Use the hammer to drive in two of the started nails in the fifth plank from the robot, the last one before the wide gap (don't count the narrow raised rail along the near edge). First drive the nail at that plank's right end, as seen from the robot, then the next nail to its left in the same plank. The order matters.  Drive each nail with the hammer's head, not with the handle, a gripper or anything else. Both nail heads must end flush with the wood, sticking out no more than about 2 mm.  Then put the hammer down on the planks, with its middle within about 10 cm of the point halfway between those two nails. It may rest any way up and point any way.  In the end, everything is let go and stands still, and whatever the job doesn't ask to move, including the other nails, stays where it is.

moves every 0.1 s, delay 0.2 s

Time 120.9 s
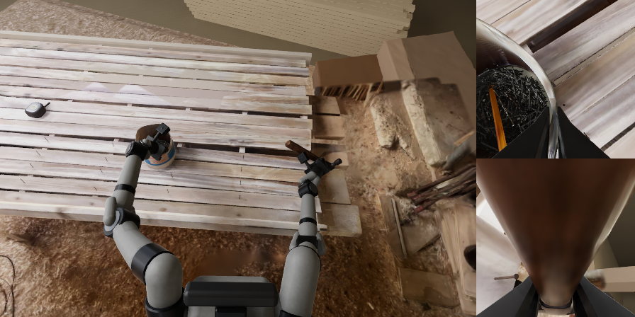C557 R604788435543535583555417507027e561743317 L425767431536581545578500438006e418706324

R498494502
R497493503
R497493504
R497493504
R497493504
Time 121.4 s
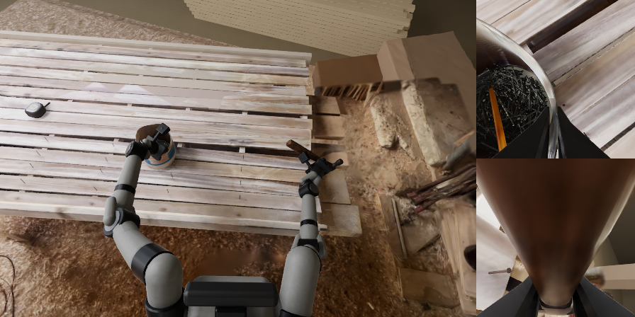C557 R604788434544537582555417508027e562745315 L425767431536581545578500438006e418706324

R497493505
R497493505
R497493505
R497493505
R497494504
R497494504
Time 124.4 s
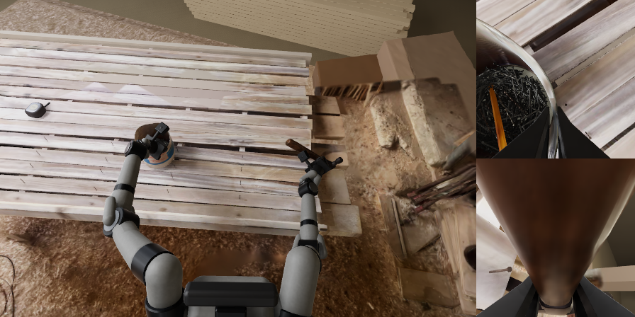C557 R603786434543536583554416508027e562745314 L424766432536581546578500438006e417706324

R497504499 L502502500
R497504499 L503501500
R497503499 L502501500
R498502499
R498501500
hold
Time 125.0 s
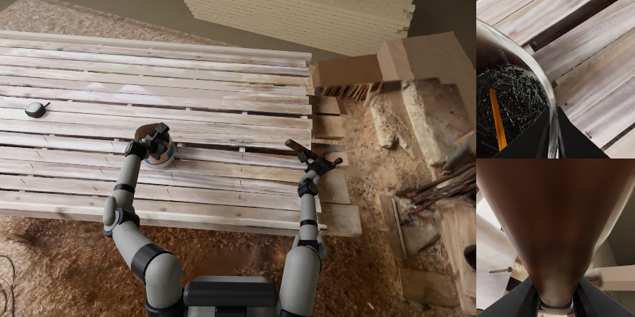C557 R603787434543536582554416508027e562745314 L424766431536581546579500438006e417706324

L502499501
hold
L502499501
R498500500
R497500499
R497500499
R497500500
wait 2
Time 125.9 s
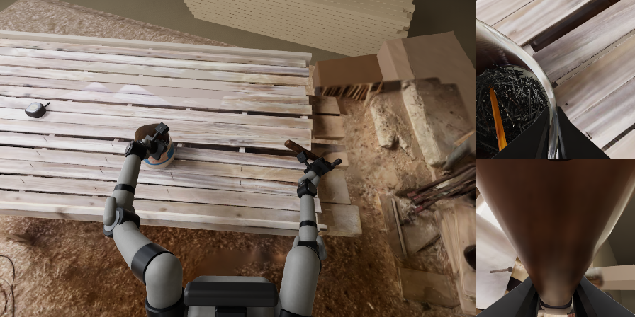C557 R602787433543536582554416508027e562746314 L424766432536581546579500438006e418706324

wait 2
R499501500
R499503500
R499506500
R499508500
R500506500
R502504499 L498499499
R502504498 L498499499
R502504498 L498499499
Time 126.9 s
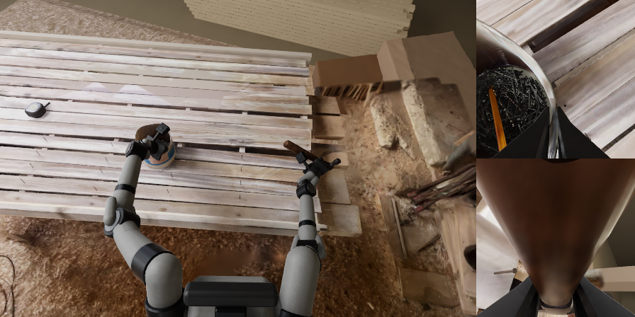C557 R601788434543536583554416508027e561745314 L425767432536581546578500438006e418706324

R502504498 L498499499
R501504498 L498499500
R501504498
R501503499
R501503499
R501503499
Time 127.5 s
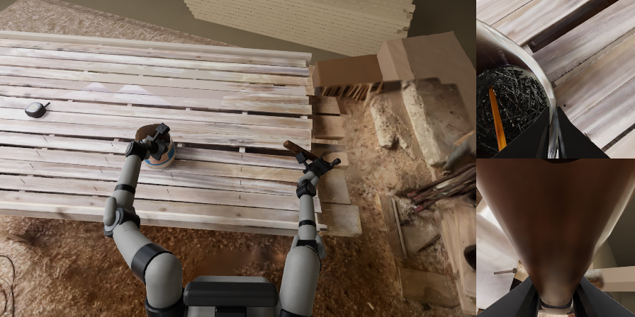C557 R601788434543536583554416508027e561745314 L425767431536581546578500438006e418706324

R501502499
R501502499
R501502498
R501502499
R501502499
R501502499
R501502499
R501502499
R501502499
hold
R501499499
R501496499
R501495498
R501493499
R501494498
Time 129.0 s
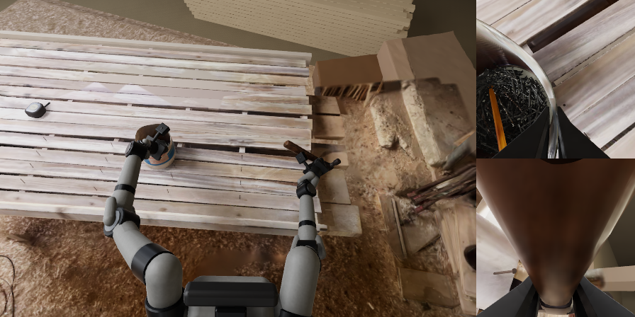C557 R601788434543537583555417508027e561746314 L425766431537581545578499438006e418706324

R500494498
R499495499
R500496501
R500495501
R501496501
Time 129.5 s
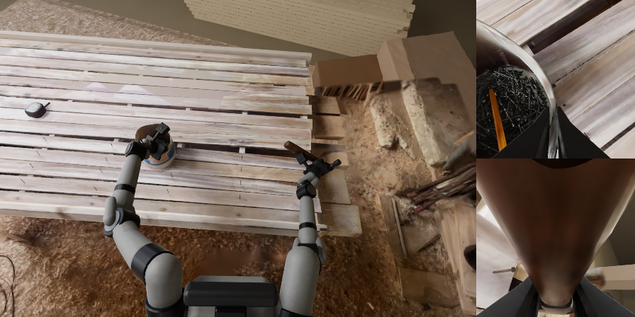C557 R601788432543537583555417508027e562747312 L425766431537581545578499438006e418706324

R500496501
R500495502
R499496502
R500496502
R500496501
R500497501
R499497502
R500497501
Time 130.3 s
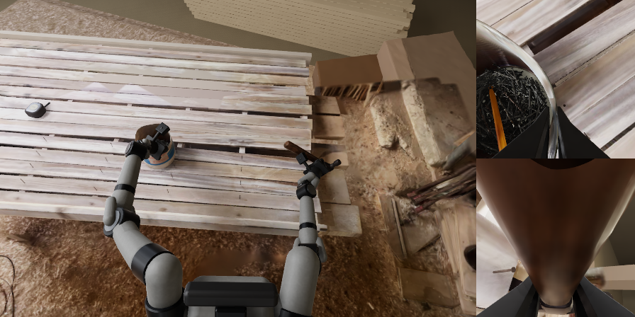C557 R601788432543537582555417509027e562747312 L425766431537581546578499438006e418706324

R501497501
R501497501
R500497501
R500497501
R500497501
R500497501
R500498501
R500498502
R500499503
R500501502
R501503501
R500506500
R500508499
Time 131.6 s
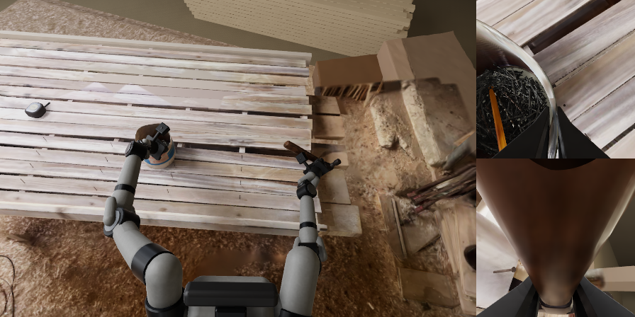C557 R601788433542536583554417509027e562747313 L425766432537581546578500438006e418706324

R501508498
R501508498
R501508497
R501508497
R501508497
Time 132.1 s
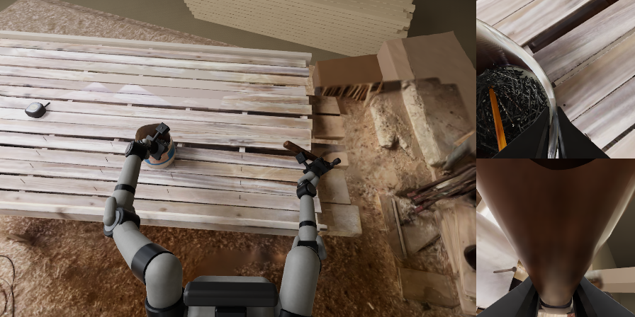C557 R601787434542535583554416508027e562746314 L425766432537581546578500438006e418706324

R501508496
R501507497
R501507497
R500507497
R500504498
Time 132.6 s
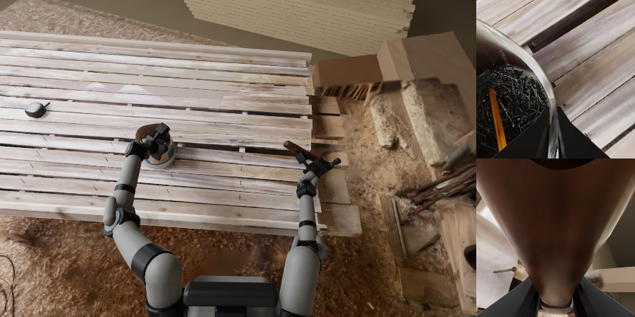C557 R601788434543536583554416508027e562746314 L425767431537581546578500438006e418706324

R501504498
R500504498
R500504498
R500503498
R500503498
R501503498
R500503498
R500503498
R500503499
R500503499
R500503499
R500503499
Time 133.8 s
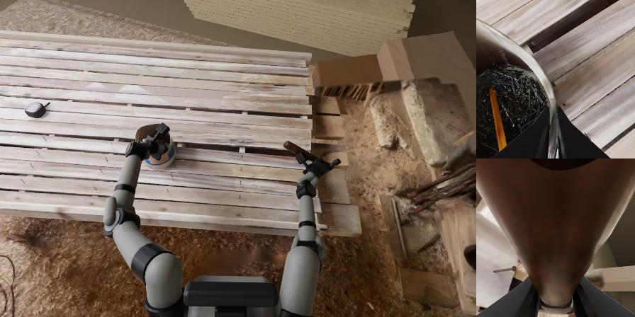C557 R601788433543536583554416508027e561746314 L425767431537581546578500438006e418706324

R501502499
R501502499
R501502499
R501502499
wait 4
R500498500
R501495500
R500493500
R499493500
R499494500
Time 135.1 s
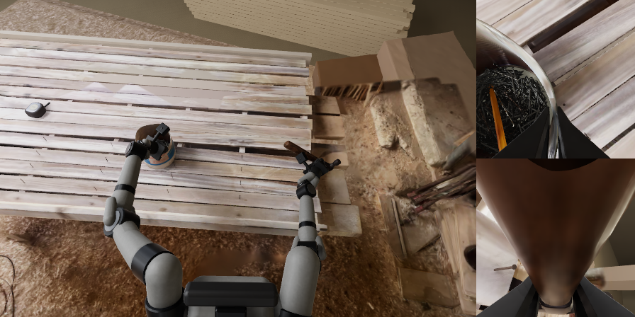C557 R601788433543537582555417508027e562746313 L425767431537581546578500438006e418706324

R499495501
R499497501
R499499501
R499501501
R499502501
hold
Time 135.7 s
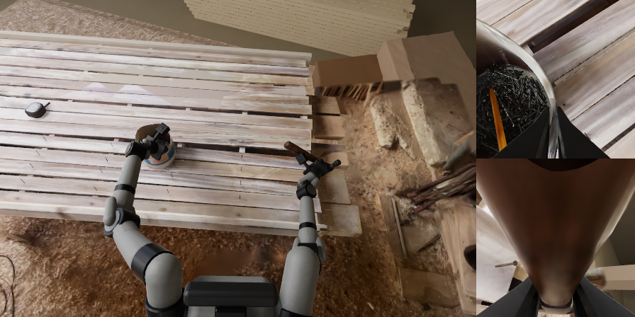C557 R601789432542537582555417509027e562747312 L425767431537581546578500438006e418706324

R500495503
R499493503
R500493503
R500494502
R500494502
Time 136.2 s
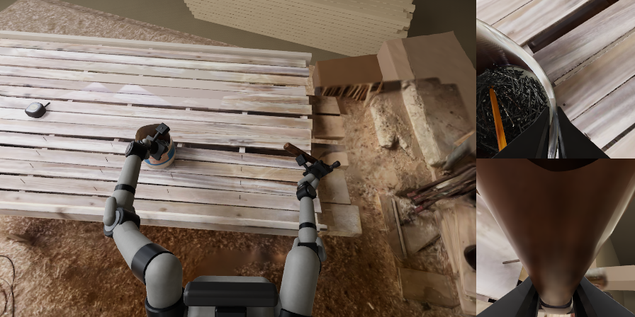C557 R601791432542538582555417510027e562747312 L425767431537581546578500438006e418706324

R500495502
R500496502
R500497501
hold
hold
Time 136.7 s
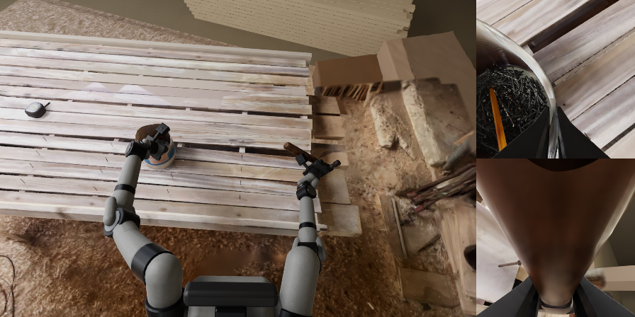C557 R601789433543536583555417508027e562747313 L425767431537581546578500438006e418706324

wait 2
R505501499
R510503499
R519503498
R526500497
R520483496
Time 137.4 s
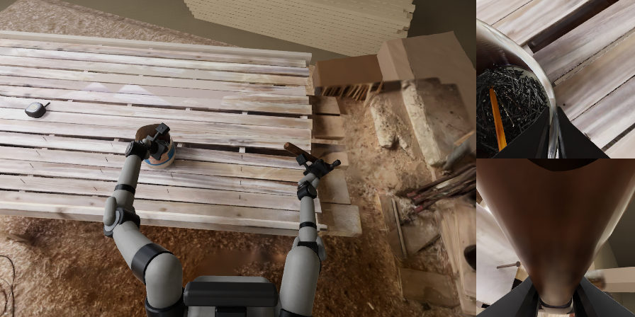C557 R603790433542536583555417509027e563747312 L425767431537581546578500438006e418706324

R511468496
R494455489494495497490
R483454480488490494490
R480466472483485490490
R483478468479483487490
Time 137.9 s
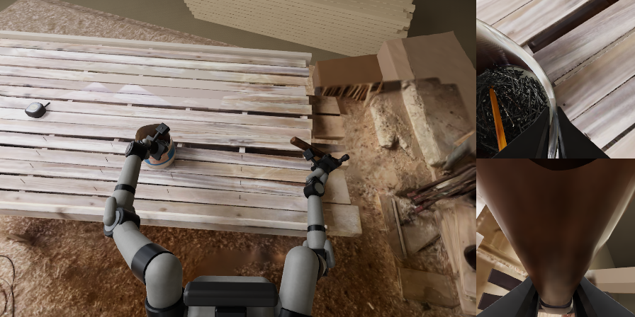C557 R602771430537539584551416516027e573746304 L425767431537581546578500438006e418706324

R480488464477483485490
R476489464478483485490
R472492464479484486490
R473494463479485486490e532452488
R471500462479485486490e526451492
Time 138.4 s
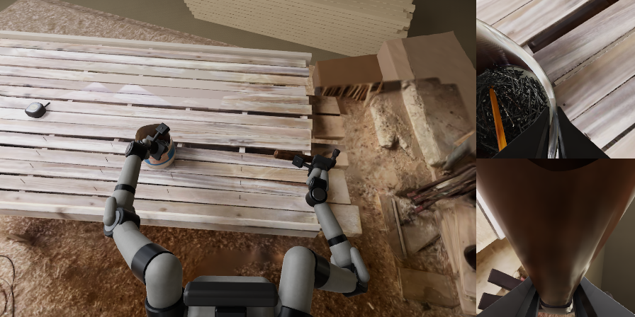C557 R587760414521561577519421558027e593734291 L425767431537581546578500438006e418706324

R470500463480485486490
R471500465482485486490
R469502466482485487490
R468509466481485487490
R468512467482485487490e499480509
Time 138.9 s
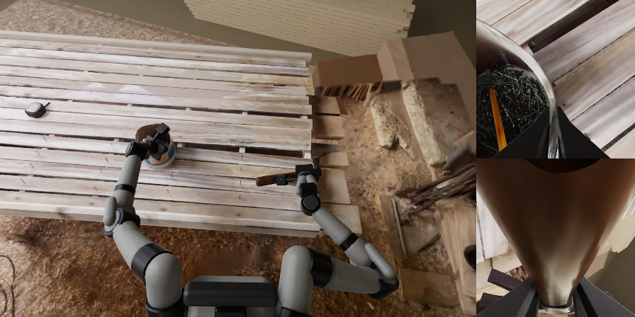C557 R567761395516580558481445581027e602716289 L425767431537581546578500438006e418706324

R469514469482485487490e496486512
R470513471482485487490
R472515477483485487490
R469523476481484487490
R476528478483488489490e485501523
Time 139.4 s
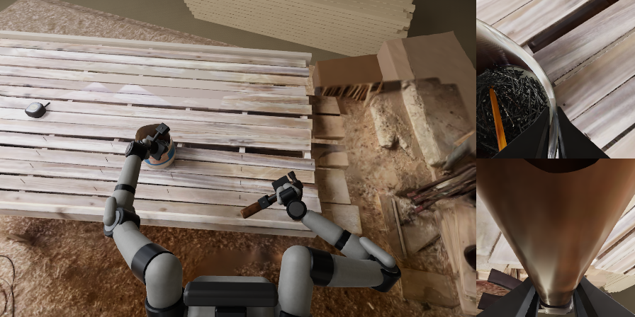C557 R548768379520591536445480581027e600710294 L425767431537581546578500438006e418706324

R482527485487492492490e486495521
R492518495493496495490
R497513502498499497490
R500510498
R502508495497502499490e498495504
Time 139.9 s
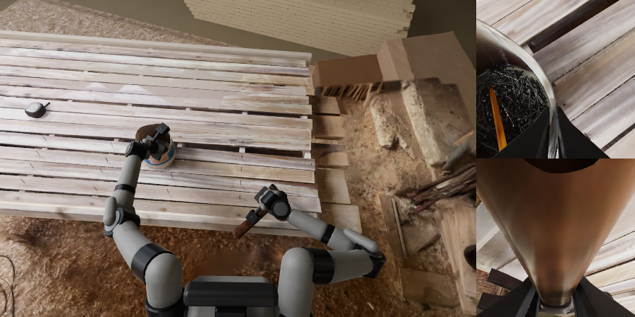C557 R539779373526594523431501573027e594712302 L425767431537581546578500438006e418706324

R505505496497503499490e499493503
R505501501499503499490
R505500503
R505502502
R504502500
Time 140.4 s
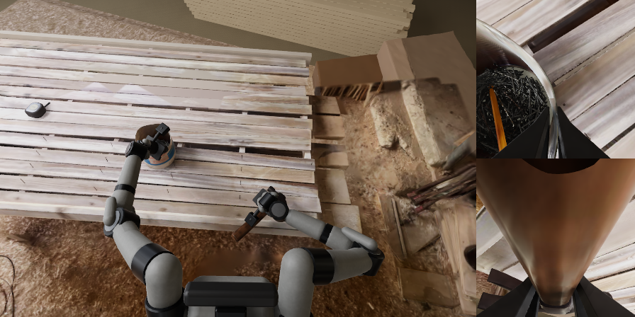C557 R538781371527594521431503572027e594712303 L425767431537581546578500438006e418706324

R502502499
hold
hold
hold
hold
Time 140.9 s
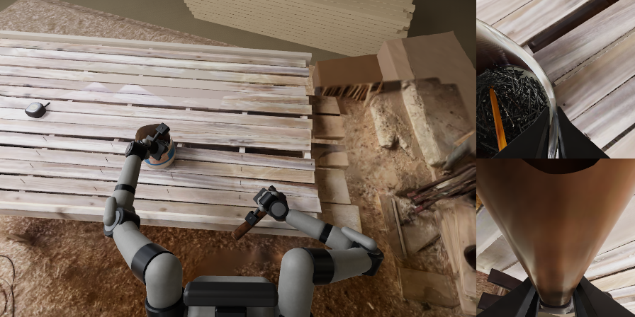C557 R539781371527594520432504573027e593713303 L425767431537581546578500438006e418706324

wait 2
R501514499499499501490
R501528499497498503490
R500534499498498502490
R499532498e494506504
R495521499e495500505
R494511500
R496503503
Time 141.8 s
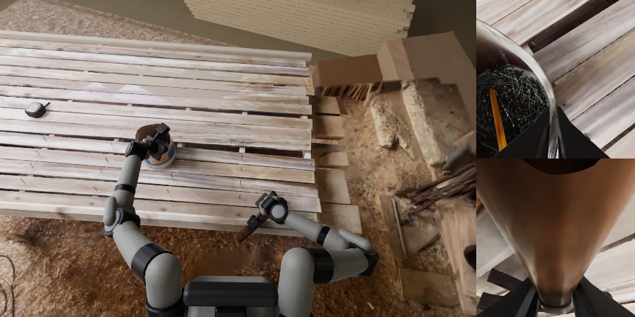C557 R541796370527595517432506573027e592716303 L425767431537581546578500438006e418706324

R497502500
R498502499500499501526
R498502499500499501526
R498502499500499501523
R499504496499499501506
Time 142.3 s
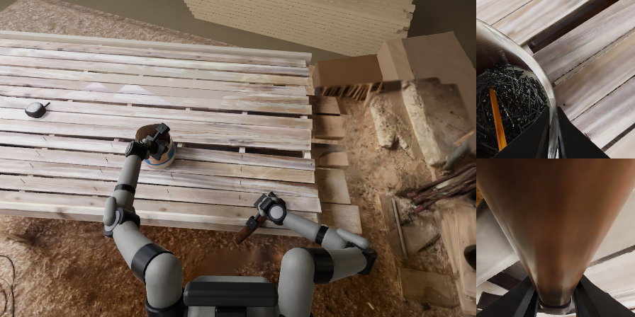C557 R540795372526595519431504573046e591716304 L425767431537581546578500438006e418706324

R499504496
R500503497
R500502498
R498492496
R496483494
R496476494499501503500e506478500
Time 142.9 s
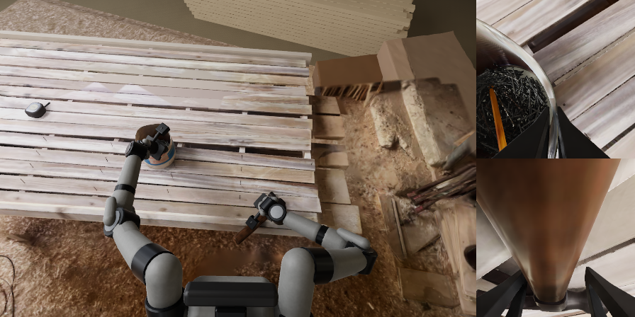C557 R539795372524595520431503572051e592715304 L425767431537581546578500438006e418706324

R501474496498502506500e508473497
R505479500499502506500
R505485502500501505500
R503494500
R501497500
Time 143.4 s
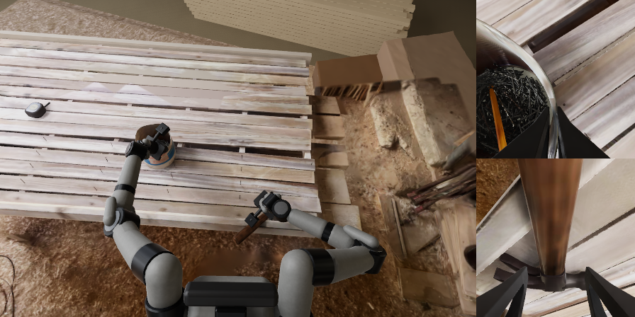C557 R538785369516597517432498573051e594708303 L425767431537581546578500438006e418706324

R500498501
R500498501
R500498501
R500498501
R500498501
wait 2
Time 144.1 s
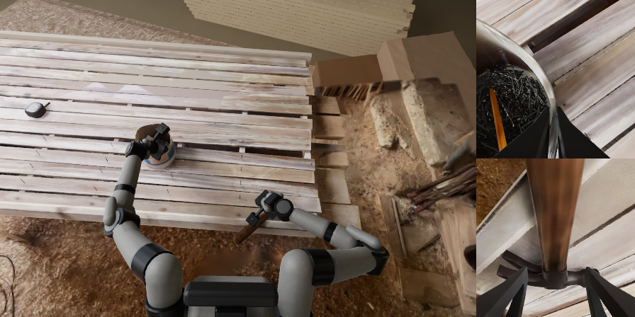C557 R538785369515597516432498573051e595707302 L425767431537581546578500438006e418706324

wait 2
R503504502501501499500
R505508503
R505518504
R506528504
R503529502
R500523501
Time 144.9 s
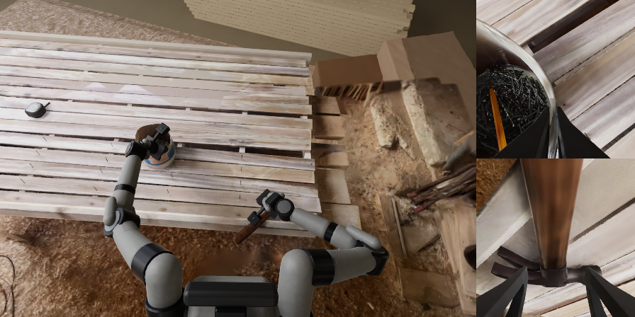C557 R541789372517597518433498574051e594708302 L425767431537581546578500438006e418706324

R499515502
R500512501
R499507501500500500460
R498504500500500500460
R498502500500500500463
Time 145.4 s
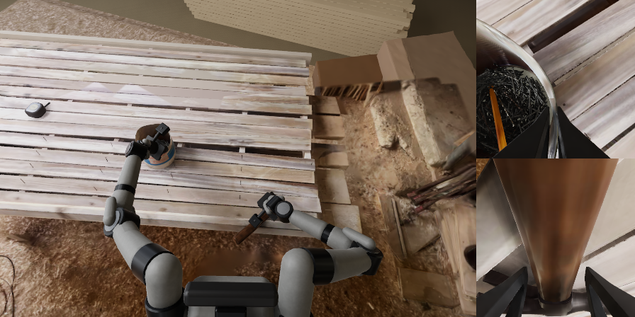C557 R541796372516597518432498574038e593712303 L425767431537581546578500438006e418706324

R499502500500500500475
R499502500500500500475
R499502500500500500475
R499502500
R499502500
R499502500
R499502499
hold
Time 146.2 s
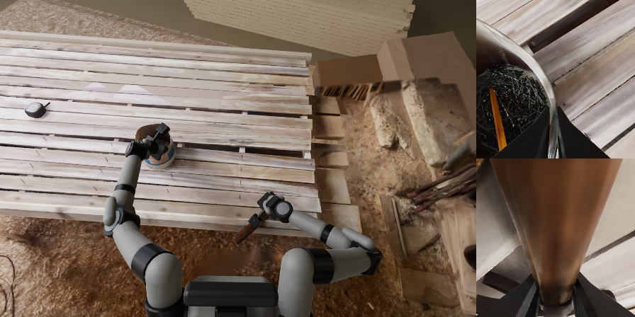C557 R541796372516597518432498574027e593713303 L425767431537581546578500438006e418706324

hold
hold
hold
R500502499
R499502499
R500502499
hold
hold
R500501499500500500514
R500501499500500500513
R500501499500500500512
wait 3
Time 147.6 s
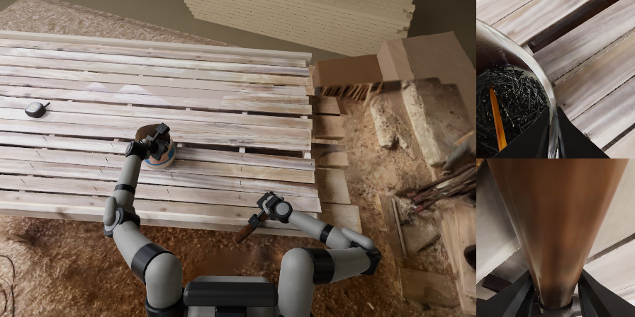C557 R541796372516597518432498573037e593713303 L425767431537581546578500438006e418706324

hold
R501503500
R501506501
R501505501
R499503499
R498501499500500500462
R498501499500500500462
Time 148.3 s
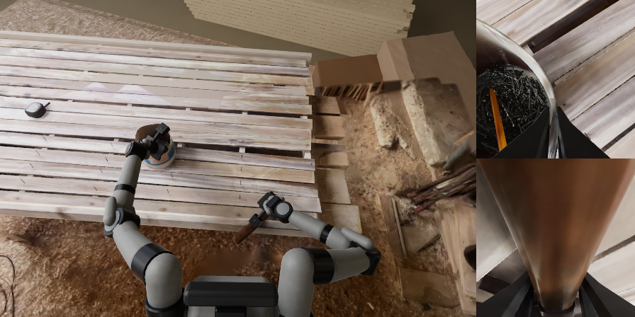C557 R542797373517597518433498574038e592714303 L425767431537581546578500438006e418706324

R498501498499500500475
R498501498499500500475
R498501498499500501475
R498501499
hold
hold
hold
R499501499
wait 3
R501486500
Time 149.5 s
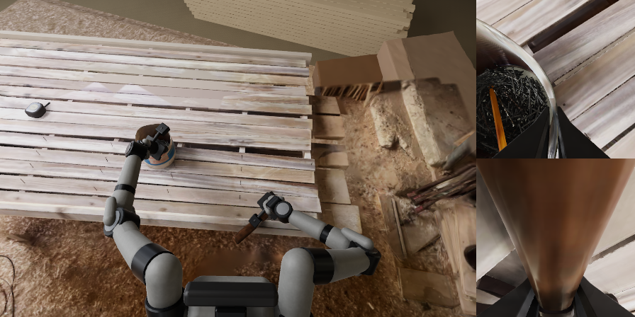C557 R541797373516597518433497574026e593712303 L425767431537581546578500438006e418706324

R503471501500499499490
R513451506501494493490
R525434519505490487490
R532435528507486480490
R533445528506482476490
R534456525504481475490
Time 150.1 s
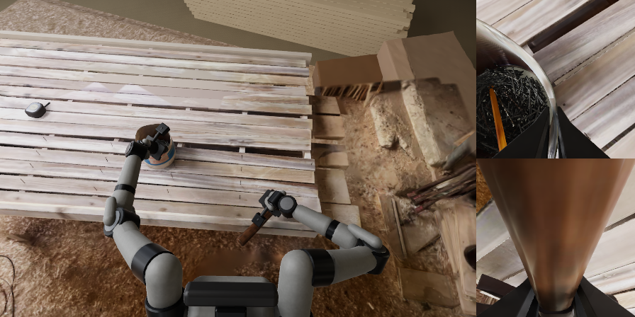C557 R547781373526595518423509564026e594703303 L425767431537581546578500438006e418706324

R534461524504481475490e495467504
R537463526505481474490e494467503
R536461530506480475490
R536462534507480476490
R536468532505480476490
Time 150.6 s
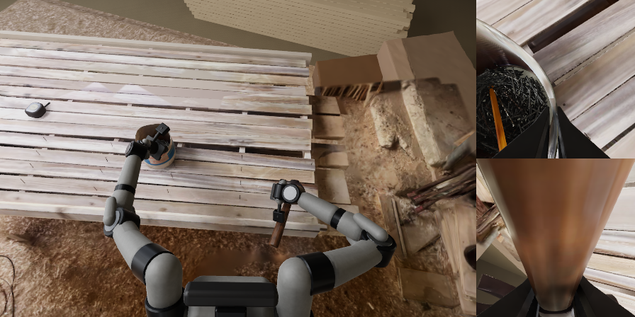C557 R563767381554577533416544532026e593691305 L425767431537581546578500438006e418706324

R537476530504481475490
R537478531505481475490
R535480533505480476490e496491501
R535482533504480476490e497492501
R534484534505480475490
